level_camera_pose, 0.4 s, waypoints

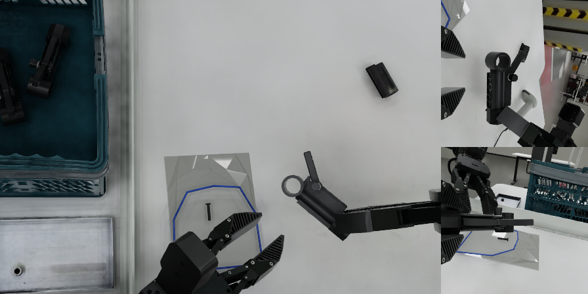R 352 725 123, -89 44 -8, 42 88 24, 30. L 249 758 109, 77 32 55, 63 -28 -73, 36. Camera 846, 23 93 28, 97 -24 0
R588681281411544492542588524030 L562689277577532555563472427036

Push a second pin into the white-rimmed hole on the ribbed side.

R601677283429564471528564572000 L560677276573556540557483420046
